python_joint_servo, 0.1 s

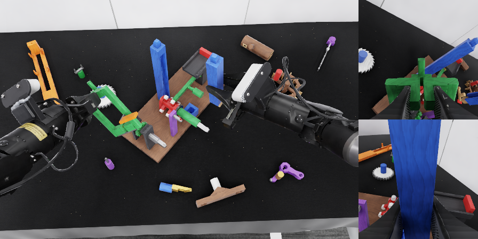R joints 13 86 -43 -63 -39 34, 356 -82 185, 61 75 -26, 80 -58 18, 24. L joints -24 58 -42 -7 17 -32, 305 170 218, 78 -38 -50, -3 -81 58, 23. Camera 2 -3 704, 47 0 -88, -4 -100 -2
right.servo_j([0.235, 1.496, -0.750, -1.094, -0.682, 0.598])
right.gripper.move(0.024)
left.servo_j([-0.418, 1.021, -0.741, -0.130, 0.296, -0.567])
left.gripper.move(0.023)

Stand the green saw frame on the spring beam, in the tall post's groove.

right.servo_j([0.226, 1.494, -0.721, -1.080, -0.695, 0.689])
right.gripper.move(0.000)
left.servo_j([-0.471, 1.061, -0.748, -0.058, 0.160, -0.462])
left.gripper.move(0.000)
